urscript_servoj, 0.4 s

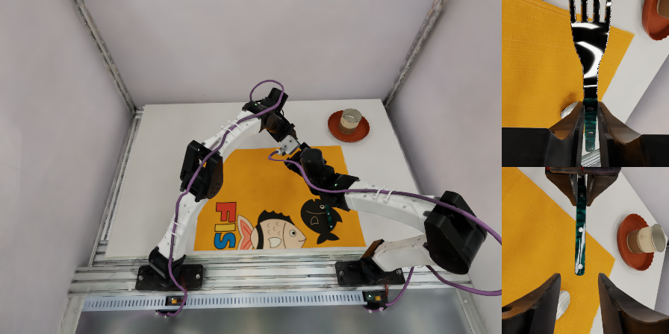R joints 44 75 41 7 32 -28, 332 -130 174, 91 14 -40, 38 -68 62, 37. L joints -37 138 130 -45 9 -70, 446 -102 136, 38 -48 -79, 38 -70 60, 12. Camera -190 50 916, 55 0 -83, -2 -100 -1
servoj([0.7708, 1.3104, 0.7129, 0.1224, 0.5645, -0.4895]) # right
rq_move(152) # right
servoj([-0.6454, 2.4069, 2.2657, -0.7882, 0.1504, -1.2281]) # left
rq_move(220) # left

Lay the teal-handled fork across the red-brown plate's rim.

servoj([0.7145, 1.4191, 0.7385, 0.2174, 0.5127, -0.5167]) # right
rq_move(153) # right
servoj([-0.6454, 2.4068, 2.2657, -0.7927, 0.1504, -1.2280]) # left
rq_move(255) # left
